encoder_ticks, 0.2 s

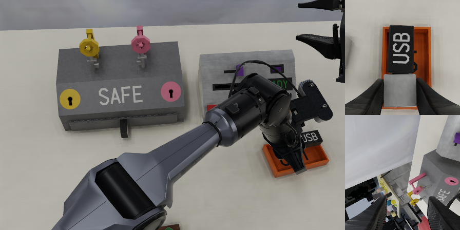R joints -14 91 -73 61 49 32, 425 -188 307, 64 59 -49, -58 -4 -81, 42. L joints -55 148 -134 -10 57 28, 348 -203 66, 15 -43 -89, -97 -25 -5, 32. Camera -16 37 729, 55 -2 -84, -4 -100 0
1894,3081,1219,2743,2604,2413,42,1423,3730,520,1930,2697,2368,32

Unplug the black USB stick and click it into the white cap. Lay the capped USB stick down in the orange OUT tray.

1894,3081,1219,2744,2604,2413,42,1424,3753,509,1911,2708,2382,0
